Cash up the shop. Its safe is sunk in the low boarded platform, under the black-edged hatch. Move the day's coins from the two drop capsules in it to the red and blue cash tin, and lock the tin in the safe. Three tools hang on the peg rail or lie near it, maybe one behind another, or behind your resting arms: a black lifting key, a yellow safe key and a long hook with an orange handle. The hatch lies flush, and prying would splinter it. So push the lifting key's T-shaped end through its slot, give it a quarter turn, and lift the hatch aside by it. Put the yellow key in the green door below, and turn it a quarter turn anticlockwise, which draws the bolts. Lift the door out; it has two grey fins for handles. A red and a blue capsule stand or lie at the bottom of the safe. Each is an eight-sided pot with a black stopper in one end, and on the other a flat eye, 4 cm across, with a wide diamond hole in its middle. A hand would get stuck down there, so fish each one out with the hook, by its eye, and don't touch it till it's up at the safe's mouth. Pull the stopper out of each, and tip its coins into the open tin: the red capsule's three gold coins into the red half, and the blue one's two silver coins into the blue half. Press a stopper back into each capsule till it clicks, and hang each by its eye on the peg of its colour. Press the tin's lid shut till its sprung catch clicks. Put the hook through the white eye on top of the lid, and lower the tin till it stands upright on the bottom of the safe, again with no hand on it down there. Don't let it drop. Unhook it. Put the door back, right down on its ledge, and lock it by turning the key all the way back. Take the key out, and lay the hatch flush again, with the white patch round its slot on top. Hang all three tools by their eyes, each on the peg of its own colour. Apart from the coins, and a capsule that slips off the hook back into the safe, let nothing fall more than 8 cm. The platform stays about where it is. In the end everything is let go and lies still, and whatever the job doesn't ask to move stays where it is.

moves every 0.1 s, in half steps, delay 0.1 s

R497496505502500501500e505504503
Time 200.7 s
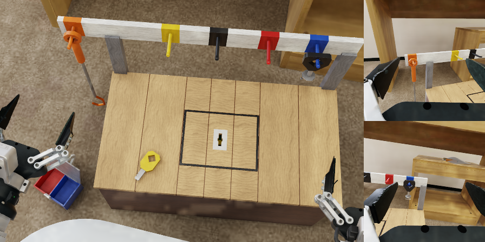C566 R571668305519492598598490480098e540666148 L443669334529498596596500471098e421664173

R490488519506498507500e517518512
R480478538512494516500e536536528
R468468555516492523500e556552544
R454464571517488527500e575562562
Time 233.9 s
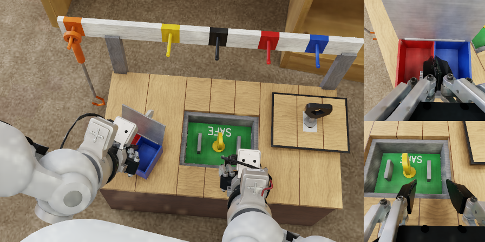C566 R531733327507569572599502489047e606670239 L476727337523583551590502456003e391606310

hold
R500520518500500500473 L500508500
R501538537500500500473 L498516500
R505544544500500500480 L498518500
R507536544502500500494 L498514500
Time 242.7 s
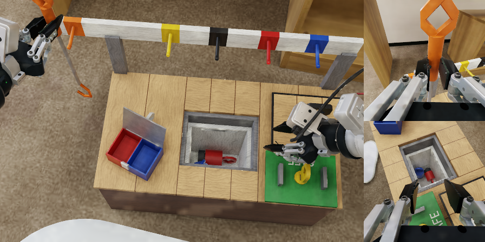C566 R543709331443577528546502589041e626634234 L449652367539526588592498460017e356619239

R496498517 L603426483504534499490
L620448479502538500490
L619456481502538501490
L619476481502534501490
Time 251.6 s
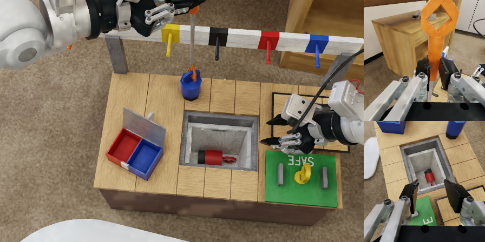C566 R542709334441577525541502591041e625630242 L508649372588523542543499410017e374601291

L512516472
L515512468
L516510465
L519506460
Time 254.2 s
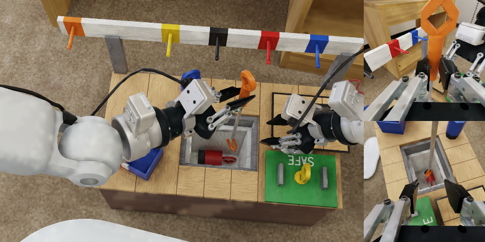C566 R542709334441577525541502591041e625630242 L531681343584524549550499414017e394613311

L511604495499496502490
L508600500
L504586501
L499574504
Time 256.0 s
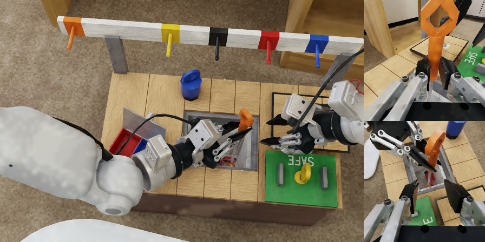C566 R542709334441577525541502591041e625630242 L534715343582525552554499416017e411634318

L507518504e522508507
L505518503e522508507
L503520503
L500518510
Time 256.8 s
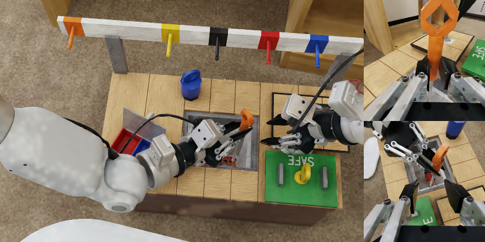C566 R542709334441577525541502591041e625630242 L535721345582525552554499416017e415636319

L497498515
L496498516
L493496514
L493498512
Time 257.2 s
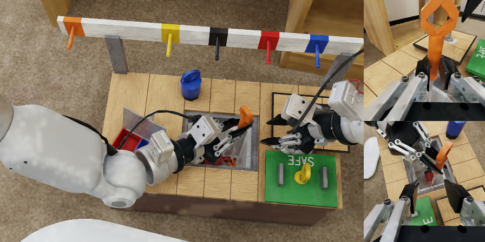C566 R542709334441577525541502591041e625630242 L535721347582525552553499416017e414636319

L493498512
L495498514
L497498515
L498492511
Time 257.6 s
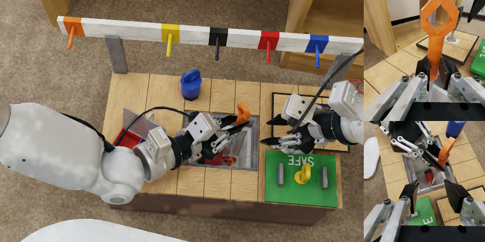C566 R542709334441577525541502591041e625630242 L533721349582525552554499416017e413635319

L499488506
L500486502
L502486500
L500484500
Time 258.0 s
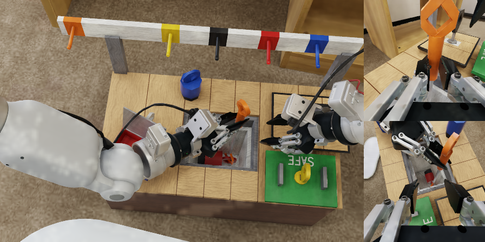C566 R542709334441577525541502591041e625630242 L533719350582525552554499416017e413634319

L500484500
L500486502
L500486502
L496478501
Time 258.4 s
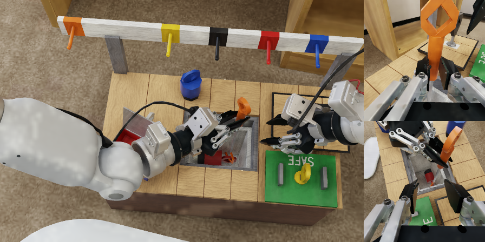C566 R542709334441577525541502591041e625630242 L533717350582525552554499416017e412632319

L494470499
L492466500
L489468498
L487470499
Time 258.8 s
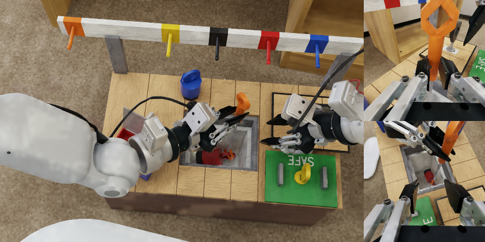C566 R542709334441577525541502591041e625630242 L532711350582525552554499416017e409629319

L485470497
L483472498
L481474498e468490485
L477478497e465492482
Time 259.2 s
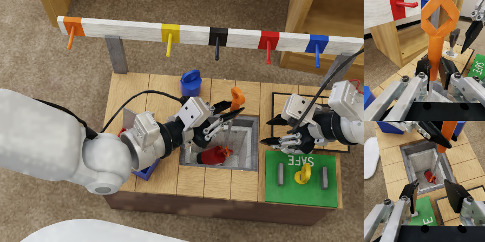C566 R542709334441577525541502591041e625630242 L529705350582525552554499416017e404624317

L475478500
L475482500
L471486501
L469486499
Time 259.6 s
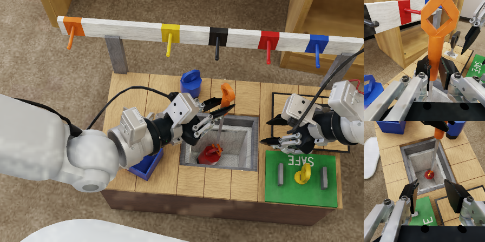C566 R542709334441577525541502591041e625630242 L523702350582525552554499416017e397622314

L471482499
L483468496
L491454496e465486476
L502430491e462480472
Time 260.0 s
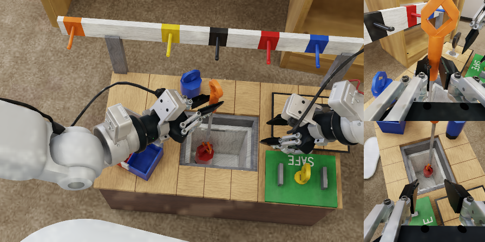C566 R542709334441577525541502591041e625630242 L518698350582526552554499416017e391618310

L506414492501498498490
L516396488
L517394486
L520388489
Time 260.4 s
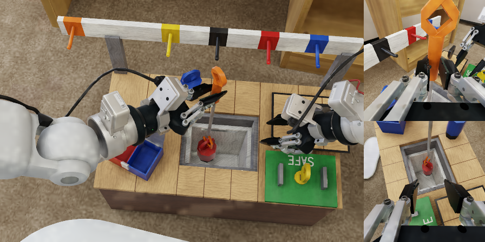C566 R542709334441577525541502591041e625630242 L519682348581526553555499416017e384612304

L521388493
L519392495
L517396496
L516416496
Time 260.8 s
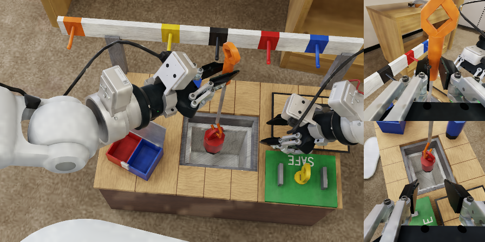C566 R542709334441577525541502591041e625630242 L522662347581526553555499416017e380604300

L514430497
L508462498
L504482499
hold
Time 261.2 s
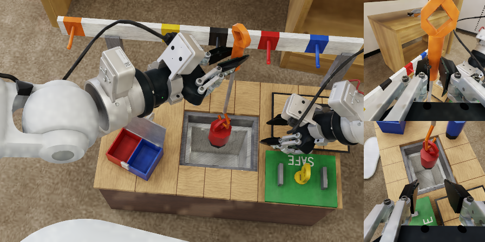C566 R542709334441577525541502591041e625630242 L524651347581525553555499416017e379601298

hold
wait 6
R500500500500500500522 L499492502
R500500500500500500522 L497484503
R500500500500500500516 L498474511501502498490
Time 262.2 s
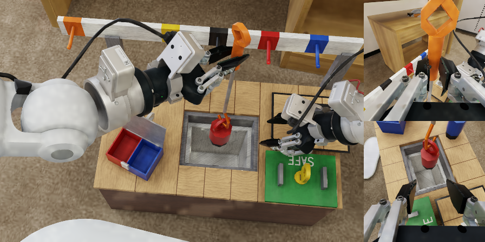C566 R542709334441577525541502591053e625630242 L524650347581525553554499416017e378600297

R500500500500500500505 L502472516500504498490
L500478535500506500490
L503480545502508500490
L499492556502506500490
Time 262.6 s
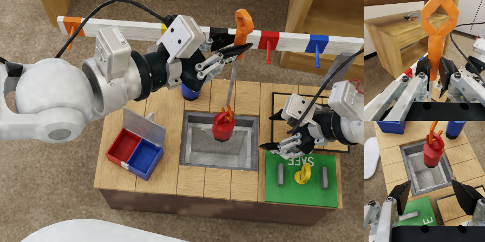C566 R542709334441577525541502591063e625630242 L525645350584524548550498413017e378599296

Re501486504 L502498559500506500490
Re501484506 L503502561500504500490
L503502561500502502490
L503502555
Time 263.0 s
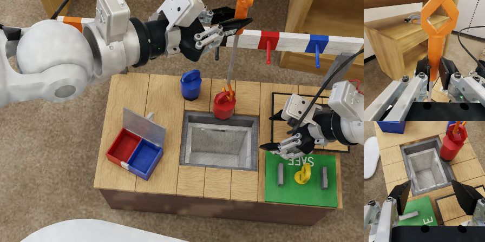C566 R542709334441577525541502591063e625628242 L525644360586524544546498411017e380598298

L502500551502500500490
L503504538
L501506531
L502508516
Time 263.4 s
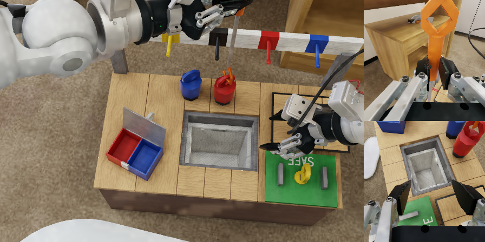C566 R542709334441577525541502591063e625628242 L526644368587524544545499411017e383598301

L500510510
L501514504
Re501486504 L500518502
Re501484506 L499522502
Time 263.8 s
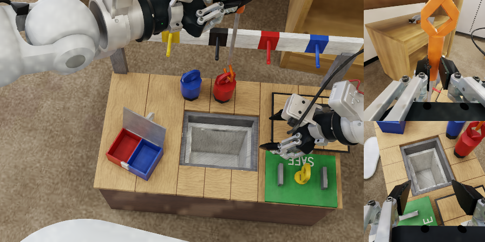C566 R542709334441577525541502591063e625628243 L526646370587523544545499411017e384598302

L499524502
L501522496
L505522488
L509520479
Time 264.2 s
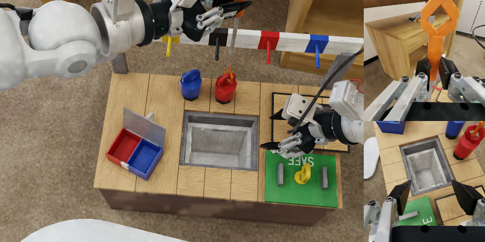C566 R542709334441577525541502591063e626626243 L527649370587523544546499411017e385599303

L512520472
L513516468
L516514465
L518508463
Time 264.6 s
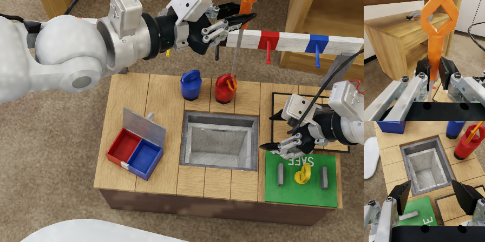C566 R542709334441577525541502591063e626626243 L529651365586523545546499411017e385600304

L519506458
Re501486504 L480484468498498500490
Re501486504 L442464481498496500490
L408442494500490500490
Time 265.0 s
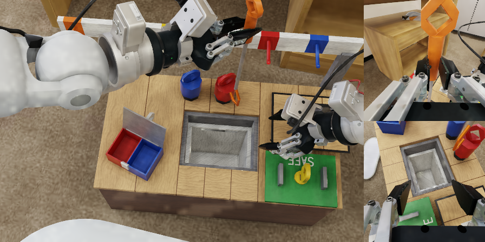C566 R542709334441577525541502591063e626625244 L527649359586524545546499411017e382600300

L398434488500488500490
L387442493500484498490
L381454500500478498490
L373478511498472500490
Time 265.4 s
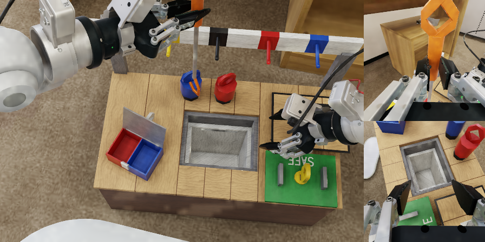C566 R542709334441577525541502591063e626625244 L505636358581524554556499417017e365604278

L374488514500468500490
L373506519500466500490
L375518518500464498490
L375534520500462498490
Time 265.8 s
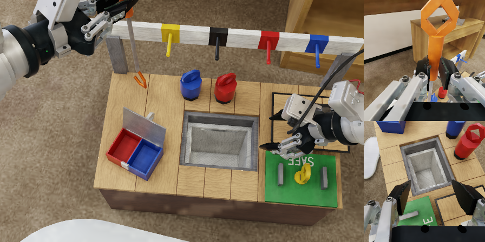C566 R542709334441577525541502591063e626624244 L478635362566524571573499432017e357618253

Re501488504 L379548517500464500490
Re499486504 L386568515498462500490
L397582515496462499490
R492506516505514505500 L432610508496466499490
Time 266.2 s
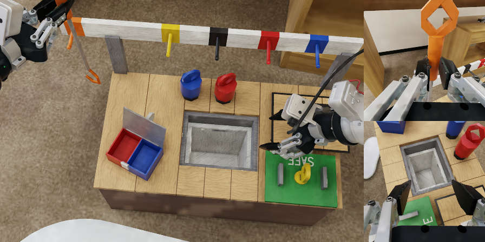C566 R542709334441577525541502591063e626623244 L453644366544523587589499455017e357626238

R483514531511528510500 L455630509496468501490e495478548
R475524531512538516500 L484650502494474501490e497450616
R468528539515544519500 L494650501496476501490
R466532539515546521500 L497656497493478504490
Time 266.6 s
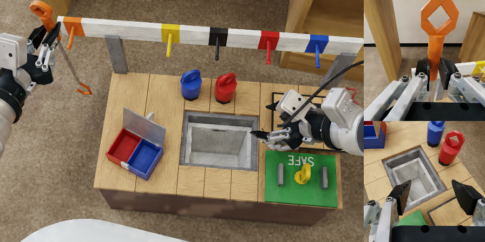C566 R539711342444569545561497579063e625629242 L444667369522521595597497478017e358620252

R462534538515546521500 L495660495491478506490
R461532534513542519500 L500648502493484506490e600544663
R460530530513538518500 L505624511497488503490e550600568
R467524527510532516500 L497586521500492500490
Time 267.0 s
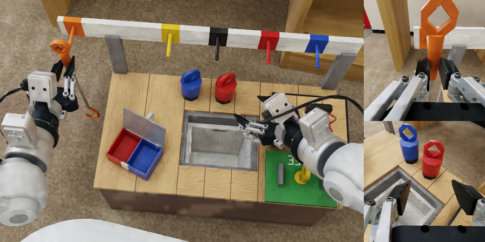C566 R533717352455554571584498554063e622640243 L443695369508525597600499492017e375611295

R472524519507526513500 L499562523
R488516511503516505500 L497532515
R491510498 L495514505
hold
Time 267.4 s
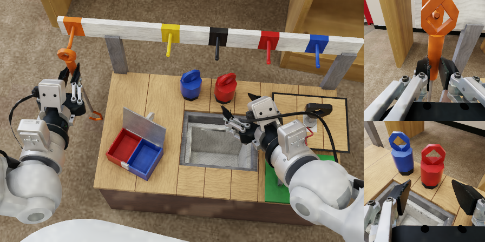C566 R529720355463548580591502541063e618649245 L443705373506524597600498494017e378622298

hold
L500504498
L500504498
hold
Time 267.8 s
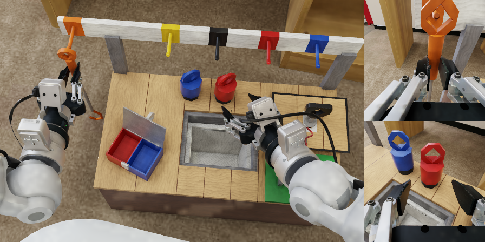C566 R529720355463548580591502541063e618649246 L443705373506524597600498494017e378622298

hold
hold
R489514523 L501500514500498502490
R479530548 L501500529500496502490
R478532553 L504500540
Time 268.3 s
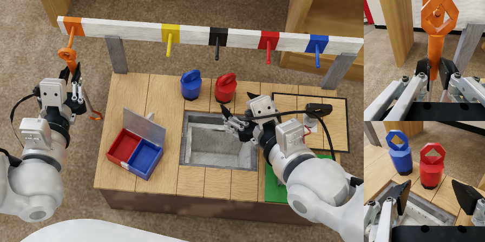C566 R528722358464548580591502541063e616650248 L443706374505525597600499495017e379622299

R483528547 L505500544e502510500
R487522540 L502504533e499514496
R488520536500498500500 L497510519
R495510522 L498508509
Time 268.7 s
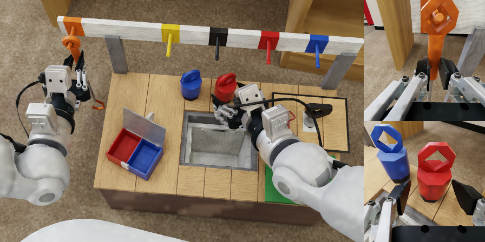C566 R524728366463548579591502541063e611654255 L444707381504524597600499496017e380624300

R500502510 L501502504
hold
hold
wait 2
R500500502500500500460 L500498500500500500540
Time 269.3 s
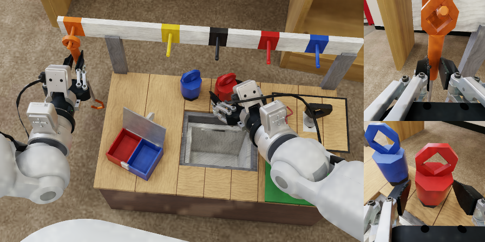C566 R523728368463548579591502541063e609655256 L443708382504524597600499496017e381625300

R500500502500500500460 L500498500500500500540
R500500500500500500460 L500500500500500500534
R500500500500500500460 L500500500500500500515
R500500500500500500460
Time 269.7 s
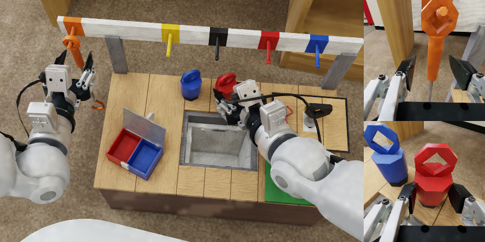C566 R524728368463548579591502541044e609655256 L444708382504524597600499496054e381625300

R500500500500500500460
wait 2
R499478480
R496456460
R492446424504496499490
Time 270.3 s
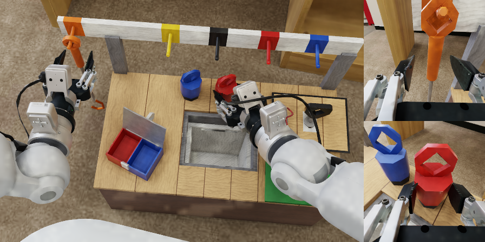C566 R523726366463549579591502541044e611654255 L444708382504524597600499496056e381625300

R485446399509492496490
R478456402525472475490
R468462419541454459490
R473464441547450456490 L498490466
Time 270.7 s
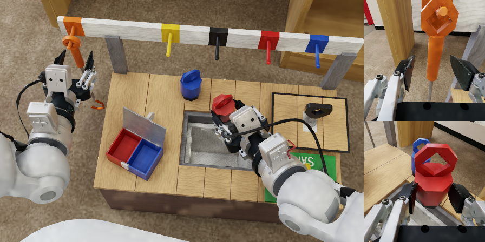C566 R520716349457542580583483553044e618648247 L444708382504524597600499496056e380624299

R476466450546450454490 L495478429
R478468454548450453490 L505466412490518502500
R476466454548450453490 L516454416481534507500
R480470460550452453490 L513442435480542509500
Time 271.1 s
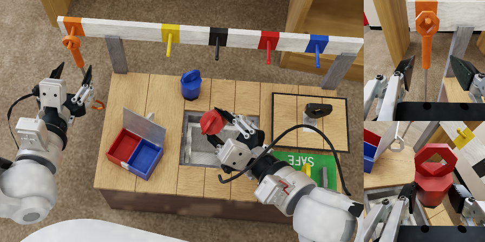C566 R514708339440531574546438563044e621640245 L445702370513528595599501486056e372620289

R479468466553452454490 L522440447477548508500
R483474473559458455490 L518436456477548508500
R488478484566462457490 L520430462480548509500
R487484489566462459490 L521424468482548511500
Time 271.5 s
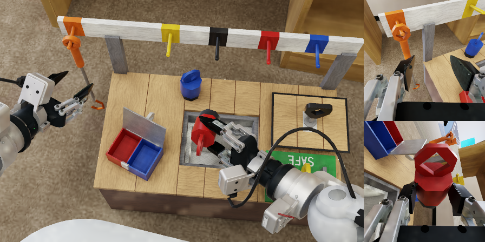C566 R509702333426525563500407537044e623634246 L451693358543547577587503451056e357615252

R485484491568462459490 L522424472484548510500
R485482491568464459490 L533438473491554513500
R485482489566464459490 L541454475497560515500
R485484491571466460490e496486516 L553468475502562516500
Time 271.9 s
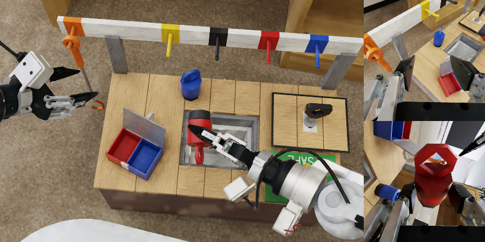C566 R506699330417520552467407483044e622630250 L460681349564559549560502420056e356618244

R488488495576470459490e496492516 L557474474506564515500
R490496494579476462490 L561476471506566515500
R490498494582478464490 L561476473504566517500
R490504492578480464490 L564476474506566517500
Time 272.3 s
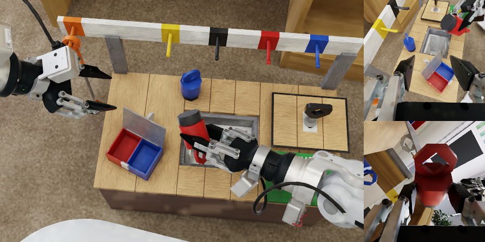C566 R504697328412518545453447429044e621628253 L474676340573566516515508401056e359613262

R490502492574482465490 L564476474506566515500
R492502494559486473490e500518492 L566500474503556514500
R495500495546488478490e505528480 L569520477505544511500
R502502501524496490490 L553538481502524508500
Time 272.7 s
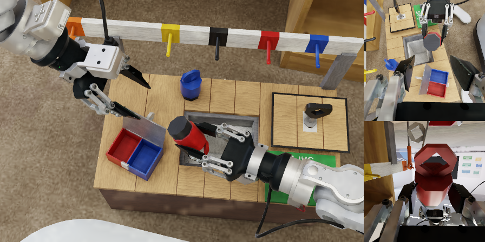C566 R501697326410517541458499409044e620629255 L489673333567573487470510405056e369606285

R503500503 L538544487499506504500
L515532494
Re503510489 L503514495
Re503510489
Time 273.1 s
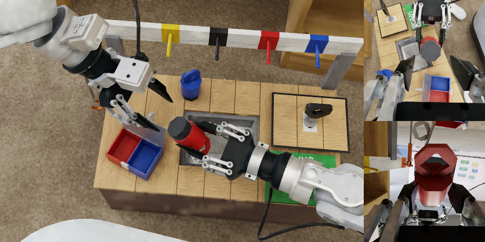C566 R501697327410516542459506409044e621631253 L495679330564575483464510407056e375604294

R503502497
R501502498
hold
hold
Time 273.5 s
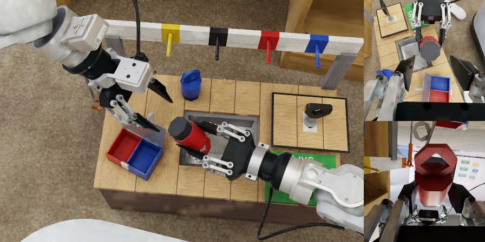C566 R502697327411516542459506409044e621632252 L495680330564575483464510407056e375604294

hold
hold
hold
L512516497
L525534492501500498500
